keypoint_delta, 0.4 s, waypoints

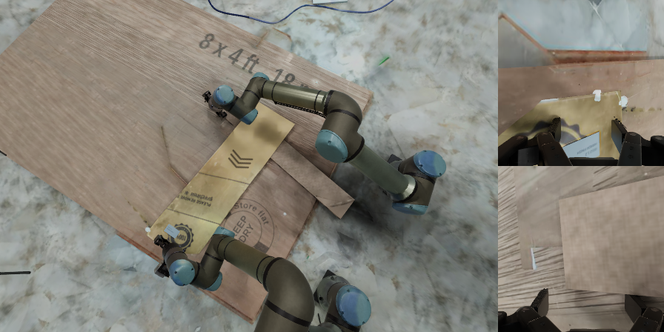R -181 1191 648, -28 91 31, 61 41 -68, 87. L -354 1181 8, -47 82 34, -66 -58 48, 61. Camera 1212, 0 96 28, 100 0 0

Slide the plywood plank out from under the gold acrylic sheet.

R505497506502499502501500501 L500500500497497502503503498
